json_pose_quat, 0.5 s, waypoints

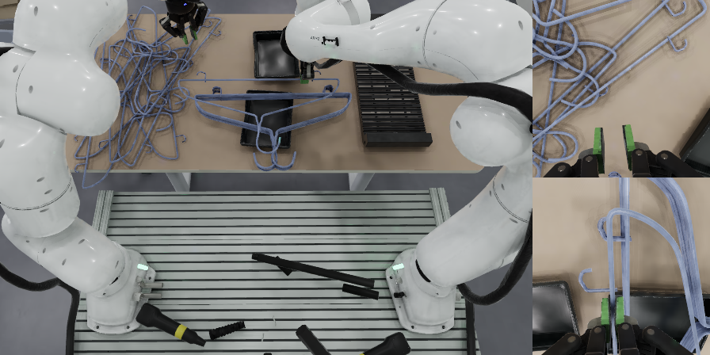R 497 -95 107, 0 1 -100, -100 -1 0, 4. L 625 233 131, 3 0 -100, 52 -85 2, 20. Camera -192 7 945, 42 0 -91, 0 -100 0
{"right": {"position": [0.497, -0.095, 0.107], "rotation": [0.002, -0.711, 0.703, 0.004], "gripper": 0.004}, "left": {"position": [0.625, 0.233, 0.131], "rotation": [0.004, 0.962, 0.271, 0.016], "gripper": 0.020}}

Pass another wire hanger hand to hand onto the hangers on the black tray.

{"right": {"position": [0.485, -0.120, 0.100], "rotation": [0.006, -0.712, 0.702, 0.005], "gripper": 0.000}, "left": {"position": [0.657, 0.228, 0.113], "rotation": [0.005, 0.996, 0.086, 0.003]}}
